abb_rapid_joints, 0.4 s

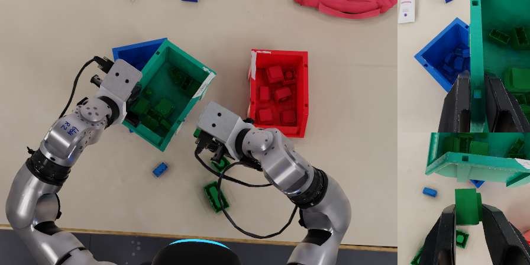R joints -76 -38 23 -16 44 90 34, 301 7 171, 27 65 -71, 93 -36 3, 22. L joints -67 60 -24 -2 -73 70 8, 383 152 166, 71 -29 -64, -46 -88 -12, 11. Camera 40 -7 1067, 28 3 -96, 11 -99 0
T_ROB_R: MoveAbsJ [-75.6,-37.6,23.0,-16.4,44.4,89.8,34.3], vmax, fine, tool0;
T_ROB_R: g_MoveTo 21.8;
T_ROB_L: MoveAbsJ [-67.3,60.4,-24.2,-1.5,-73.2,69.9,7.8], vmax, fine, tool0;
T_ROB_L: g_MoveTo 11.1;

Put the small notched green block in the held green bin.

T_ROB_R: MoveAbsJ [-92.1,-35.8,32.8,11.4,46.7,76.5,36.7], vmax, fine, tool0;
T_ROB_R: g_MoveTo 0.0;
T_ROB_L: g_MoveTo 0.0;
